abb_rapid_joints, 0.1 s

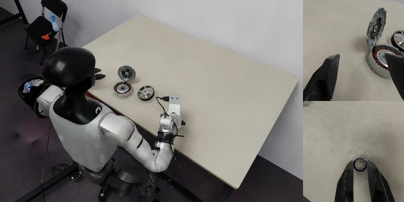R joints -8 -40 -7 -25 25 73 27, 296 -199 39, 62 30 -72, 41 -91 -3, 19. L joints -10 37 17 6 -28 29 -48, 347 223 92, 80 -54 -26, -52 -84 16, 61. Camera -327 -442 877, 59 33 -74, 48 -88 -1
T_ROB_R: MoveAbsJ [-7.8,-39.6,-6.7,-24.6,24.9,72.8,26.5], vmax, fine, tool0;
T_ROB_R: g_MoveTo 19.4;
T_ROB_L: MoveAbsJ [-10.4,37.3,16.8,6.3,-27.6,28.7,-48.1], vmax, fine, tool0;
T_ROB_L: g_MoveTo 60.6;

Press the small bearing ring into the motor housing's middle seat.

T_ROB_R: MoveAbsJ [-13.6,-36.2,-2.6,-28.2,25.0,78.3,22.9], vmax, fine, tool0;
T_ROB_R: g_MoveTo 0.0;
T_ROB_L: g_MoveTo 60.1;
